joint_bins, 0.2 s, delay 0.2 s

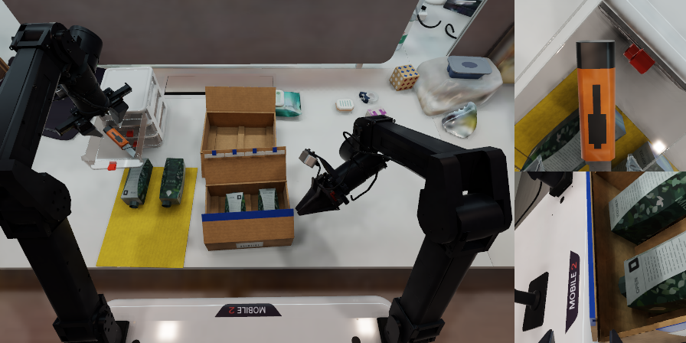R joints 10 114 79 -90 -61 -76, 243 -109 124, -44 81 -38, 66 1 -75, 29. L joints 2 120 128 -89 -7 -45, 428 341 175, 10 12 -99, 73 -68 -1, 37. Camera 0 -4 704, 50 -1 -86, -1 -100 1

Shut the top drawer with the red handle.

139 124 116 149 122 149 67 127 92 77 160 128 152 109
